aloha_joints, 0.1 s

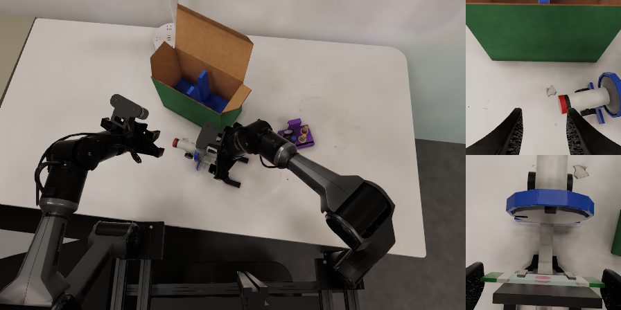R joints 43 106 -79 18 44 -40, 250 74 106, 8 41 -91, 98 -20 -1, 91. L joints 2 55 -45 -16 51 31, 256 246 214, 59 -25 -77, -39 -92 0, 32. Camera -23 2 878, 34 4 -94, 12 -99 0
[0.029, 0.966, -0.785, -0.282, 0.892, 0.537, 0.32, 0.749, 1.849, -1.375, 0.315, 0.775, -0.698, 0.91]

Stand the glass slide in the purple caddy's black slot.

[0.029, 0.966, -0.785, -0.282, 0.892, 0.537, 0.32, 0.749, 1.812, -1.443, 0.279, 0.871, -0.653, 0.51]
